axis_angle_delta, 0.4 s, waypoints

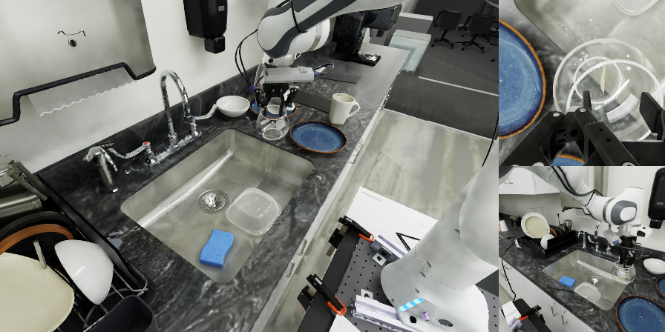R 553 -194 139, -1 1 -100, 71 71 0, 52. Camera 203 456 543, 42 -63 -66, -81 -59 5

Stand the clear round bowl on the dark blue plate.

position: -7.4 -10.3 1.0; rotation: -0.23 -0.90 -0.36 0.9; gripper: 8.7
